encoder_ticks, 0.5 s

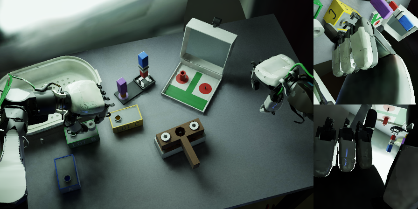R joints -50 -33 40 58 40 -98, 393 -290 97, 14 54 -83, -99 14 -8, 50, tips 41 110 70, 45 35 76, 24 75 5, 38 73 -10, 51 70 -25. L joints 28 -82 119 95 -71 -7, 492 165 60, -49 -12 -86, 24 -97 -1, 23, tips 35 -93 74, 37 -44 77, 22 -73 12, 37 -72 -1, 51 -71 -14. Camera -18 164 1008, 46 -17 -87, -35 -94 0
1479,1669,2502,2706,2505,930,50,41,110,70,45,35,76,24,75,5,38,73,-10,51,70,-25,2371,1121,3406,3126,1235,1968,23,35,-93,74,37,-44,77,22,-73,12,37,-72,-1,51,-71,-14

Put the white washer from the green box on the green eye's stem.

1479,1668,2498,2705,2505,933,55,41,110,70,45,35,76,24,75,5,38,73,-10,51,70,-25,2296,1108,3310,3223,1217,1939,5,35,-93,74,37,-44,77,22,-73,12,37,-72,-1,51,-71,-14
